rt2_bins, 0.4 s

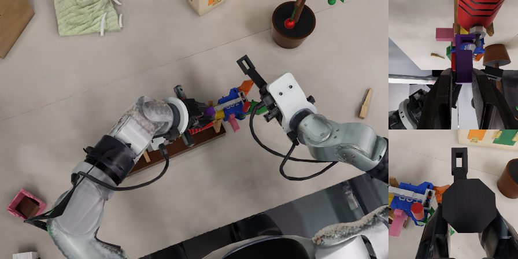R 319 -177 155, 83 12 -54, 25 -95 17, 22. L 316 -47 161, 8 -70 -71, 99 11 1, 16. Camera 66 65 940, 28 -10 -96, -33 -94 0

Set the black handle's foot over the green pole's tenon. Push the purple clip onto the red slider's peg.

0 128 128 128 128 128 128 255 128 128 127 128 128 128 255
